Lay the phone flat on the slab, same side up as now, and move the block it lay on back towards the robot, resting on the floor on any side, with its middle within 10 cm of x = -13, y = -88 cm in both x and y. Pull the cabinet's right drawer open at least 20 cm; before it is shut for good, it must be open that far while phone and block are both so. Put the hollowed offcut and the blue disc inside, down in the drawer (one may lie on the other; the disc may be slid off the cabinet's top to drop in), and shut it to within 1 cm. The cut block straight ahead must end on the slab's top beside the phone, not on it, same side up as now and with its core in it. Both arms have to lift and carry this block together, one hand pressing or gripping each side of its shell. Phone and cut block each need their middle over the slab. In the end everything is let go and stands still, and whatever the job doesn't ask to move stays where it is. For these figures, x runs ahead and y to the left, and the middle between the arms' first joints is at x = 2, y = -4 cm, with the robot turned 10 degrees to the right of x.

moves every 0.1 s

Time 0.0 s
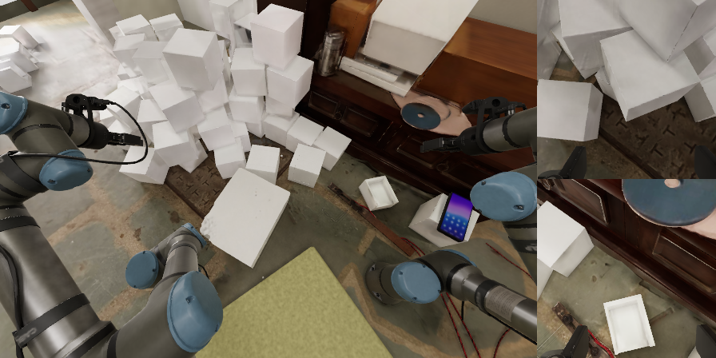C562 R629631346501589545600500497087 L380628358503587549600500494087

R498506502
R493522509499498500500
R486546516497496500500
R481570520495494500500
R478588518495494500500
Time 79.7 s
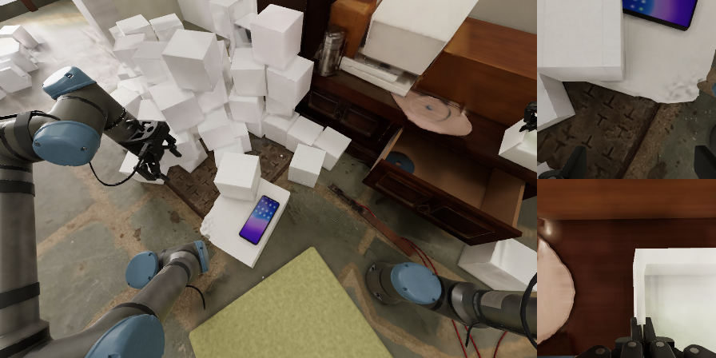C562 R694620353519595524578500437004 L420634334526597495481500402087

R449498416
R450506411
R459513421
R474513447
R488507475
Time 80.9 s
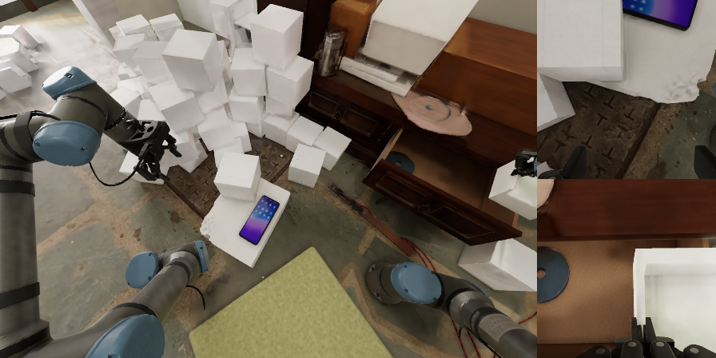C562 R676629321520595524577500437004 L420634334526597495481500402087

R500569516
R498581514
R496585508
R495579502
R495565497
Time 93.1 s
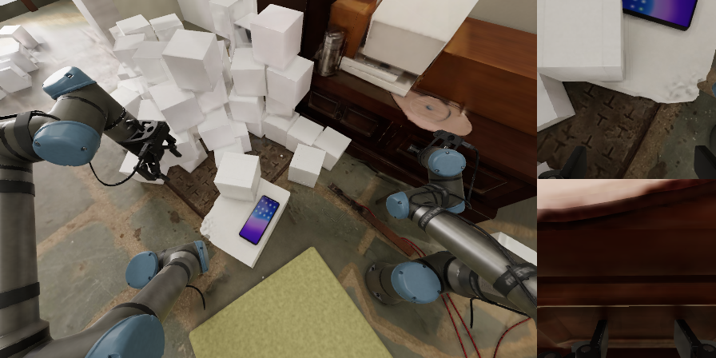C562 R658672372546567558578500437064 L420634334526597495481500402087

R494486494500500500530
R494486494501500500517
R496492497
R498497499
hold
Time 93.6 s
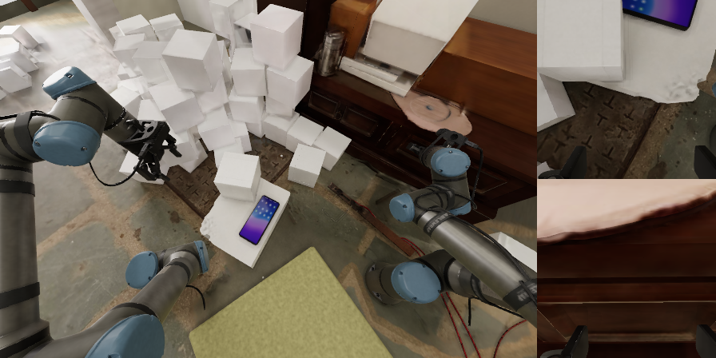C562 R657668370547567558578500437088 L420634334526597495481500402087

hold
R498498499
R496493494498500501500
R492487486497500503500
R490481478495500504500
R489479472495500505500
R490478468495500505500
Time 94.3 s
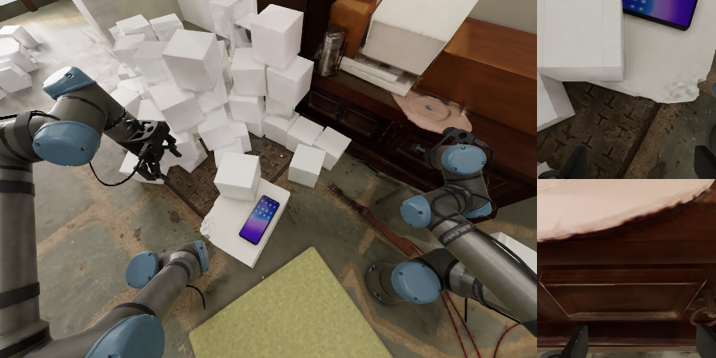C562 R653662361543573553578500437088 L420634334526597495481500402087

R492480467495500504500
R495484471496500503500
R497490481497500502500
R498496491
R499498498
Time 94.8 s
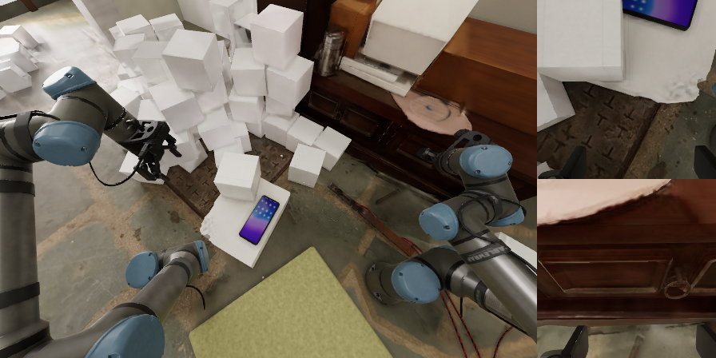C562 R652657351541577550578500437088 L420634334526597495481500402087

hold
hold
hold
hold
hold
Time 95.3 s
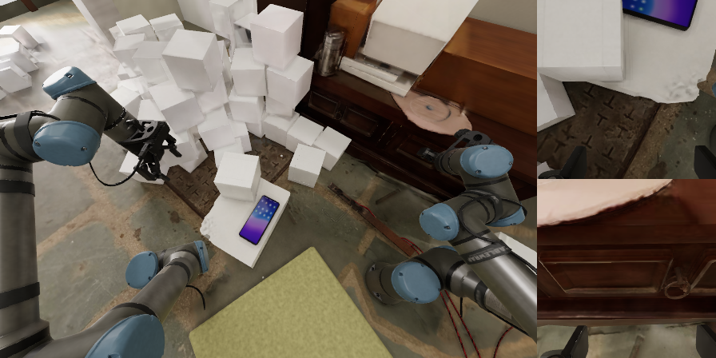C562 R651656351540577550578500437088 L420634334526597495481500402087

hold
hold
hold
hold
hold
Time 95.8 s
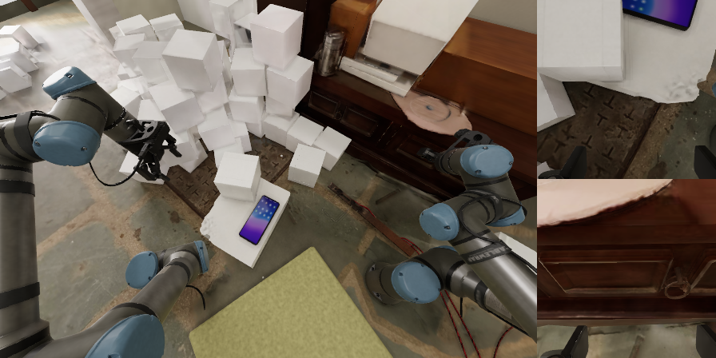C562 R651656351540577550578500437088 L420634334526597495481500402087

hold
hold
hold
